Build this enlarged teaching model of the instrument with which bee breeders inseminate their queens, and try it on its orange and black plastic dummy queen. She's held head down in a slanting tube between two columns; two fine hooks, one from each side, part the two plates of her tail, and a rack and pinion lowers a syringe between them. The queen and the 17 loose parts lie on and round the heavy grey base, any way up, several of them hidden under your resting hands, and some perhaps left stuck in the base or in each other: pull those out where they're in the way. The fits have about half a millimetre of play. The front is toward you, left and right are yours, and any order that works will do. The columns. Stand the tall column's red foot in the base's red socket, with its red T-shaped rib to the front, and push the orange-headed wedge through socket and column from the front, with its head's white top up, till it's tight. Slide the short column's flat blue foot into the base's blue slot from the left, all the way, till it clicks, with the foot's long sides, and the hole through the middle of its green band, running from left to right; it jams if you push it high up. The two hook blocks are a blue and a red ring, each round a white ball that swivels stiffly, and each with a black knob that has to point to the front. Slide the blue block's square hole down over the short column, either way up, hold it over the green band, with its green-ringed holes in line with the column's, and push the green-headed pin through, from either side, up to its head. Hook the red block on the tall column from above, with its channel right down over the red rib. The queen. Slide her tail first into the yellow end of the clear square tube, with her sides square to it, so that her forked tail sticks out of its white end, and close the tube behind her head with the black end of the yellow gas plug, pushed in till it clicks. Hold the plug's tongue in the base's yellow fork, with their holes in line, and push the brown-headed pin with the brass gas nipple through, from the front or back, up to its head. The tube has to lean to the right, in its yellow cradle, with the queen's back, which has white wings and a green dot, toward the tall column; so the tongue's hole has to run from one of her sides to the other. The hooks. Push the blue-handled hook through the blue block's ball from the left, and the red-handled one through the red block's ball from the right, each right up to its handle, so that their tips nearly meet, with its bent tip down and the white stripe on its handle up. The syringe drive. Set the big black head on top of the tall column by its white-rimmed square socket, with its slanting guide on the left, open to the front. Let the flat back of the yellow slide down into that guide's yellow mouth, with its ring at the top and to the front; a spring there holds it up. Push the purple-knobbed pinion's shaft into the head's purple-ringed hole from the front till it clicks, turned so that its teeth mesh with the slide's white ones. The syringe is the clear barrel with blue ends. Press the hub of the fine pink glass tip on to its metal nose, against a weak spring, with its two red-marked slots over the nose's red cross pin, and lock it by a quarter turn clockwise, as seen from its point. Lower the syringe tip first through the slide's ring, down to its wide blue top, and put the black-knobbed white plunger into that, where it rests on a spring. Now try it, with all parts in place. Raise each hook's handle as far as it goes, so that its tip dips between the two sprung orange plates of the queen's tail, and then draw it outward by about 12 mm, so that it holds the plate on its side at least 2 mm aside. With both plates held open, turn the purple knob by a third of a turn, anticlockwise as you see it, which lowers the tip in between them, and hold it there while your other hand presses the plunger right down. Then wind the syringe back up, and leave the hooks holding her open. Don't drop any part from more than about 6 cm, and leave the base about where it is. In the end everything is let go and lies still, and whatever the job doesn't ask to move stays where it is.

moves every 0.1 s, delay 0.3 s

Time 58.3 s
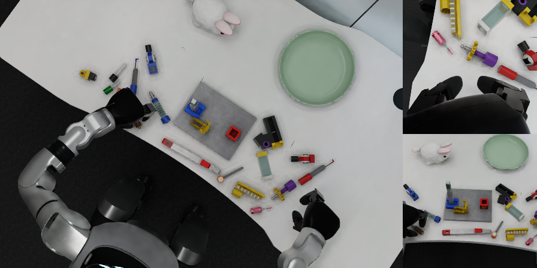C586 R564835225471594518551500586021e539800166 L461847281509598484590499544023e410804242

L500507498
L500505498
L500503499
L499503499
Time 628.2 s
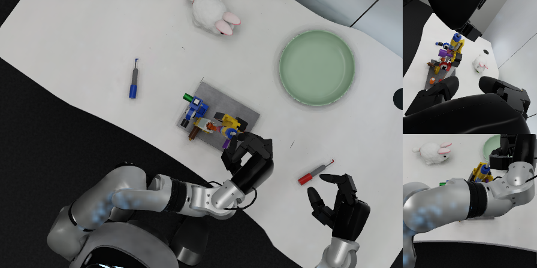C586 R562774242439539569550451572028e545774168 L523773266468544584595516528015e470746239

L499506501
L499504500
L499504500
L499504500
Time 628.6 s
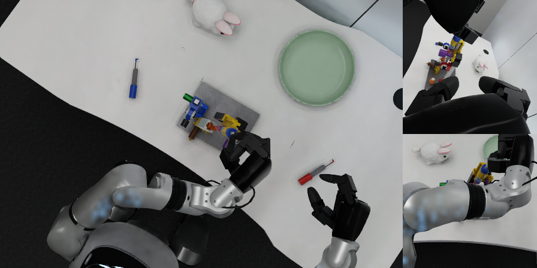C586 R562774242439539569550451572028e545774168 L523775266468544584595516528015e470747240

L499504500
L500503500
hold
hold
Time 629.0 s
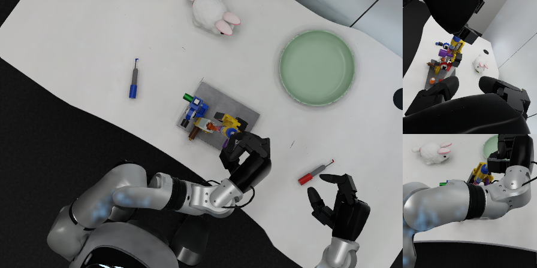C586 R562774242439539569550451572028e545774168 L522776266468544584595516528015e470747240

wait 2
L499503501
L498505501
L499505501
L499505501
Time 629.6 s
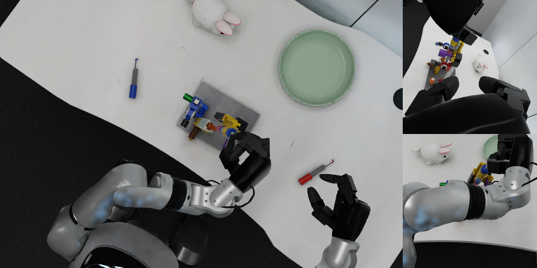C586 R562774242439539569550451572028e545774168 L522776266467544584595516528015e471748240

L498506501
L498507501
L498507501
L499504501
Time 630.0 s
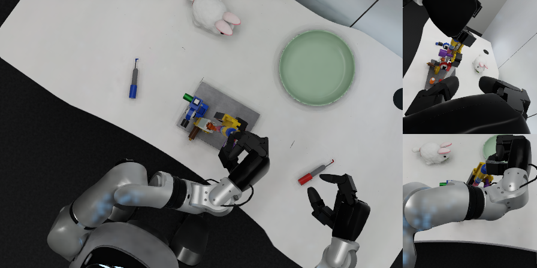C586 R562774242439539569550451572028e545774168 L522778267467544584594516528015e471748241

L500502500
hold
hold
L500500500500500500523
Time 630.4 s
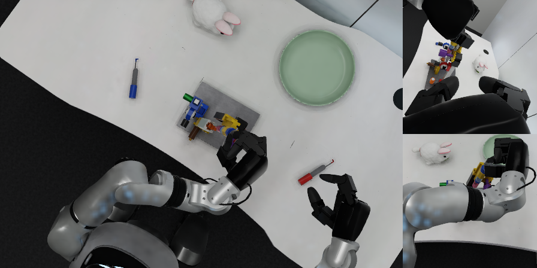C586 R562774242439539569550451572028e545774168 L521780267467544584594516528015e471749241

L500500500500500500523
L500501500500500500518
L500501500500500500512
L500500500500500500509
L500500500500500500507
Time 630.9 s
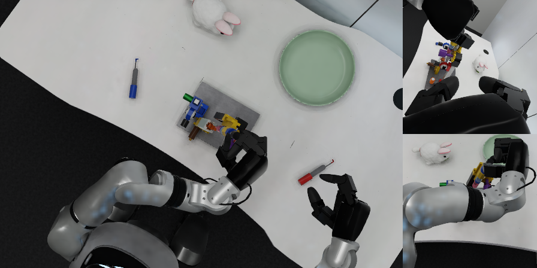C586 R562774242439539569550451572028e545774168 L521780267467544584594516528025e471749241

L500500500500500500506
L500500500500500500506
R509519502495503487495 L502496493500500500505
R517538505490507475495 L505493485500500500505
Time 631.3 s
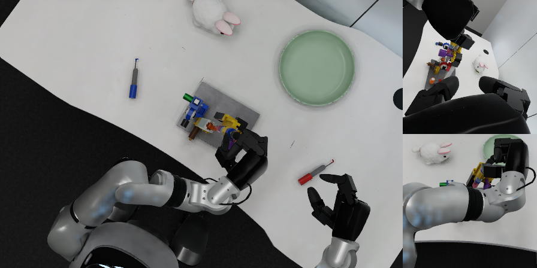C586 R562774242439539569550451572028e545775168 L521780267467544584594516528029e471749241

R521554505486507465500 L506489481497499499505
R520559504484504462500 L504488482493497498505
R515560502483499462500 L496483487484495495505
R511560500482496462500 L489480490476494492500
R506558497482491463500 L479472496469492489500
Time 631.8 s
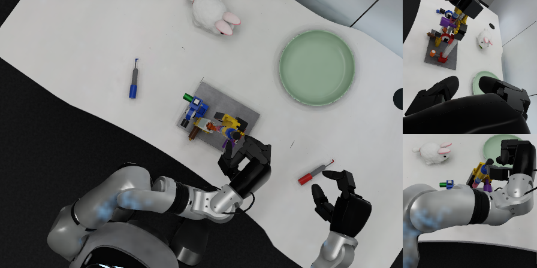C586 R568788243461565566537446575028e546777170 L523777262467545583595516528029e471747239

R502558496482487464500 L473468498466492487500
R497557494482483466500 L467468504464493485500
R494557492481480468500 L464471508464495484500
R490556489481476471500 L471487509464499482500
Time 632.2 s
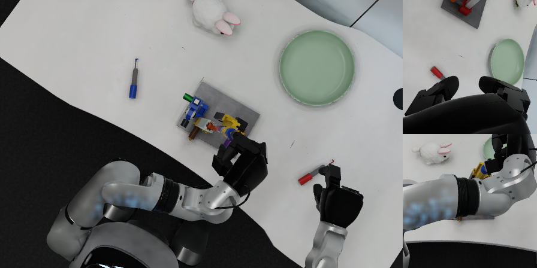C586 R570809243490587548508453588028e546782172 L516768262467573560593514535029e463743243

R488556487481474473500 L481502506465502480500
R485555483480472475500 L490512503467502478500
R484554481480471477500 L492512502468500476500
R489536486486480486500 L490513503468496476500
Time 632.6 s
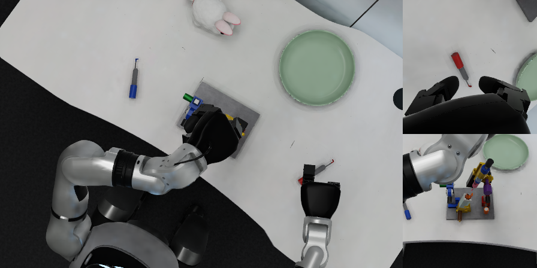C586 R567828240513595529470475592028e546786175 L505762268483597519592509538029e448744252

R495518492493491493500 L487512503468493477500e473532516
R499506496497497498500 L484514504469489480500e474532512
R499503499 L481514505470485481500
R499503498 L494525512478490488500
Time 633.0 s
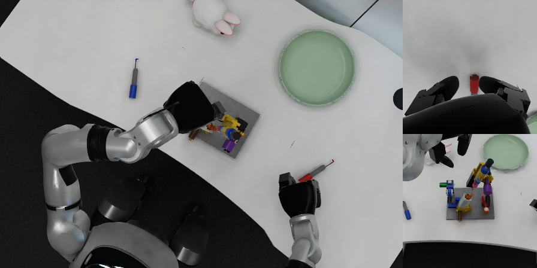C586 R564841235526595518446499584028e546788177 L499770273510597479589501545029e437754260

R498502499 L508538518485498495500
R498502500 L524550518496510501500
L530558516504517505500
L522537508506514504500
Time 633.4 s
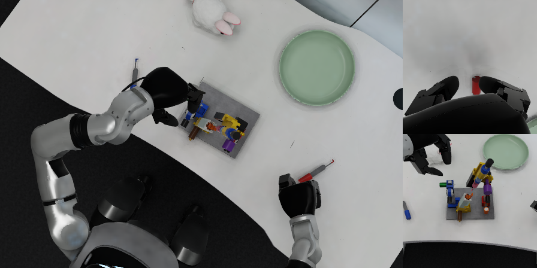C586 R564841235526595517445500584028e546788177 L496782278527584453582506558029e433765263

L509513505505507501500
L501497502502502499500
L503495497501503498500
L503495497500502498500
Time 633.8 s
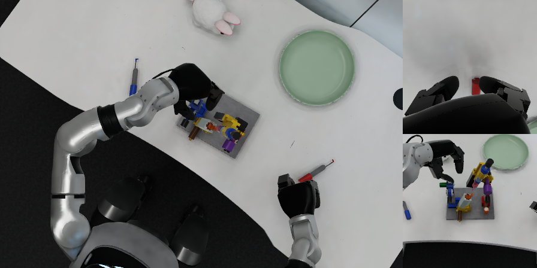C586 R564842235526595517445500583028e546788178 L502798283516586452588510547029e440773264

L504495495500503498500
L503495497
L503495497
L502497498
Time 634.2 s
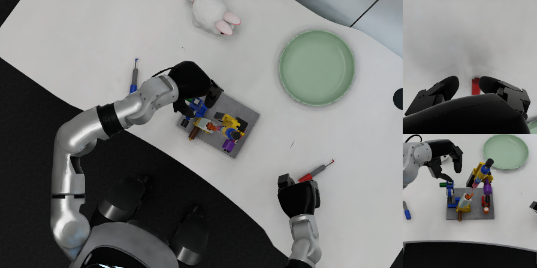C586 R564842235526595517445500583028e546788178 L502798283516587452588510546029e440773264

L501498499
L501498499
hold
hold
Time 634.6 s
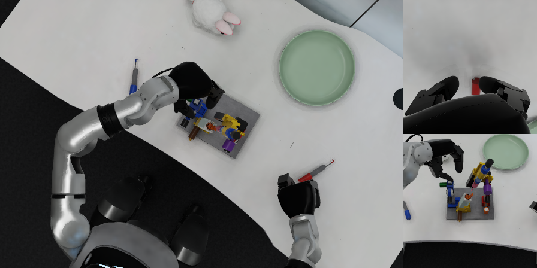C586 R564842235526595517445500583028e546788178 L503797283516586452589509545029e440773264

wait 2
R503501505
R506503511
R510505513
R512506511
R509505505
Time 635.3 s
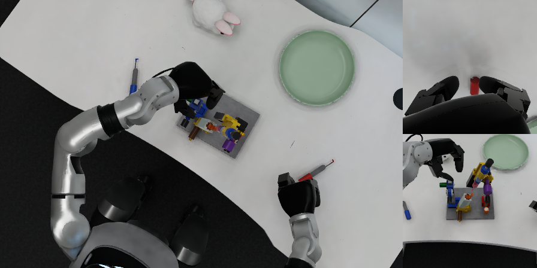C586 R564842238525595518444499583028e546789180 L503797282516586452589508545030e440772264

R507507500
R504509499
R503507500
R504506500
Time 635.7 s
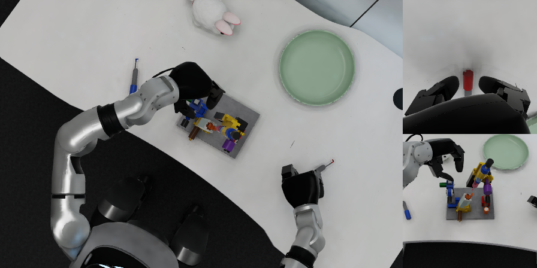C586 R567844241526595517445500583028e545791186 L503797282516586452589508545030e440772264

R503507500
R503507501
R503507500
R504507500
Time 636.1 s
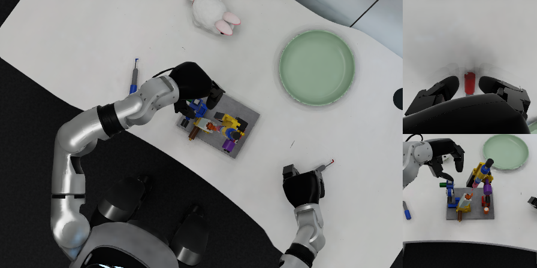C586 R567846241526595518445499583028e544792188 L503797282516586452589508545030e440772264

R504508500
R504506499
R503503498
R502501498
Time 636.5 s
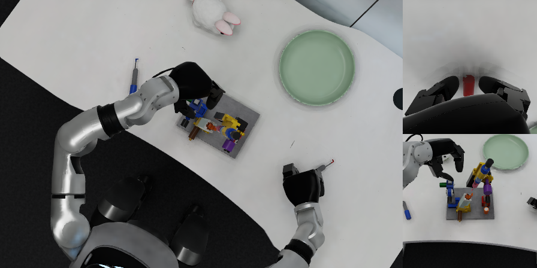C586 R568849242526595518444499583028e543794190 L503797282516586452589508545030e440772264

hold
R501500499500500500474
R500500500500500500474
R500500500500500500484
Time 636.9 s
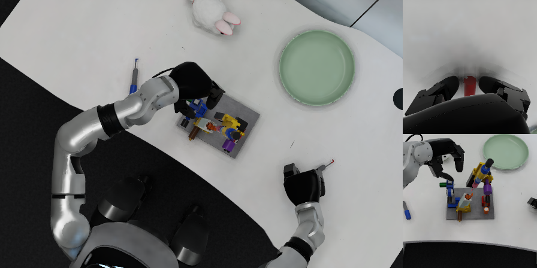C586 R569849242526595517445500583028e543794192 L503797282516586452589508545030e440772264

R500500500500500500487
R500500499500501500487
R500500500500501500487
hold
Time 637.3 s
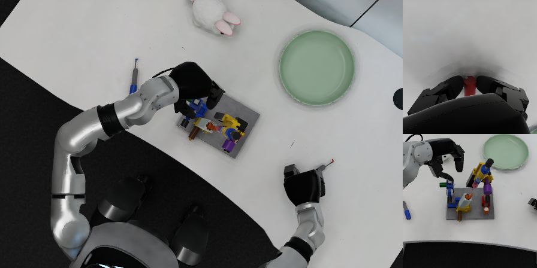C586 R569849242526595517445500583016e543794192 L503797282516586452589508545030e440772264

hold
hold
hold
R500491500
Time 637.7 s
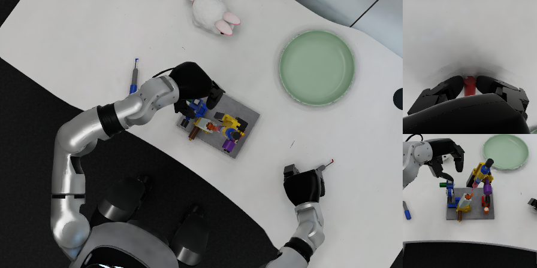C586 R569849242526595517445500584016e543793191 L503797282516586452589508545030e440772264

R500483499
R496463501507501505490
R492448503514503511490
R483447518522507519490
R475454535528509524490
R478461540530513527490
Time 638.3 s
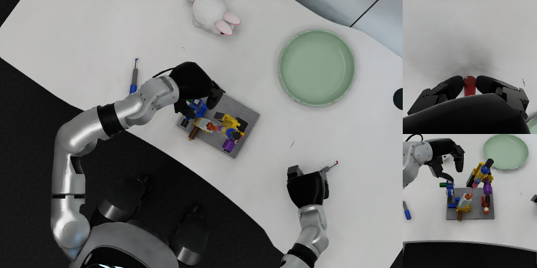C586 R570839240524595521449494586016e545791186 L503797282516586452589508545030e440772264

R486463536529516527490
R492465529527517529490
R495466524525517530490
R500469518523518532490
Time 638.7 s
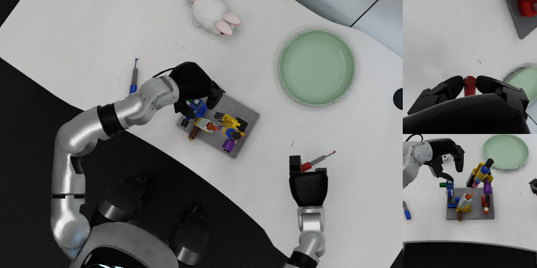C586 R562826252501587549469454583016e545791182 L503797282516586452589508545030e440772264

R503472515521518532490
R506477510519517533490
R508480507518517534490
R509485503516516536490
